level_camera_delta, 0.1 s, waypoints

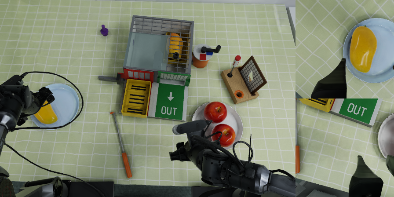R 124 734 151, -10 91 41, 97 0 24, 43. L -372 742 274, -21 95 22, 74 0 67, 83. Camera 850, 0 92 38, 100 0 0

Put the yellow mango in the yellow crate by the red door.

R500500500500500500499 L500502501500500500501
